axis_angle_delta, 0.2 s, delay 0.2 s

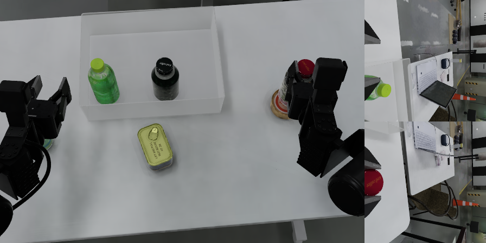R 592 -312 212, 91 -15 -38, -16 -99 1, 38. L 590 202 214, 92 -14 -37, -15 -99 1, 47. Camera 156 -32 992, 40 -3 -92, -6 -100 0

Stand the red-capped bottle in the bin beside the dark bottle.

right position: 2.1 6.0 2.7; rotation: 0.05 -0.11 0.99 5.9; gripper: 2.2
left position: 0.0 0.0 0.0; rotation: 0.67 0.29 0.68 0.1; gripper: 4.8
